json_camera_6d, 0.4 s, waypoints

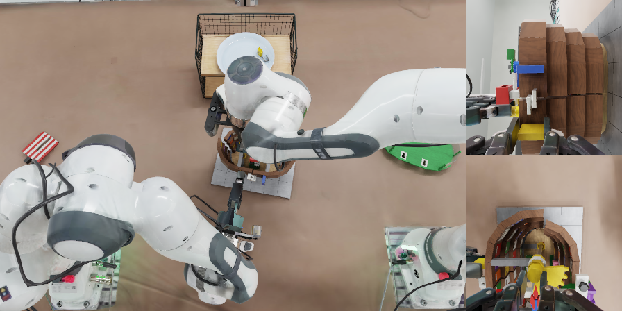R 38 -44 949, 5 31 95, 19 -94 30, 18. L 22 64 976, 24 -93 27, 3 29 96, 28. Camera 1065, -3 -32 -95
{"right": {"position": [0.038, -0.044, 0.949], "rotation": [-0.980, -0.170, 0.107, 0.195, -0.935, 0.295], "gripper": 0.018}, "left": {"position": [0.022, 0.064, 0.976], "rotation": [0.970, 0.223, -0.100, 0.033, 0.286, 0.958], "gripper": 0.028}}

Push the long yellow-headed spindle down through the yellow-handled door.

{"right": {"position": [0.041, -0.039, 0.957], "rotation": [-0.981, -0.169, 0.099, 0.191, -0.936, 0.296], "gripper": 0.000}, "left": {"position": [0.021, 0.064, 0.977], "rotation": [0.970, 0.207, -0.127, 0.054, 0.324, 0.945], "gripper": 0.000}}
